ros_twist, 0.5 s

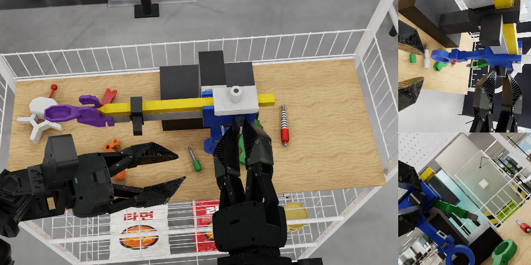R 516 -41 189, 100 -2 3, 4 68 -73, 21. L 507 56 79, 24 -91 -34, -97 -26 0, 35. Camera 239 38 774, 43 -3 -90, -8 -100 0

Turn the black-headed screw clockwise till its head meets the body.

right_twist: {linear: {x: 0.001, y: -0.001, z: 0.000}, angular: {x: 0.71, y: -0.01, z: 0.01}}
right_gripper: {position: 0.000}
left_twist: {linear: {x: 0.000, y: 0.000, z: 0.000}, angular: {x: 0.00, y: 0.00, z: 0.00}}
left_gripper: {position: 0.036}
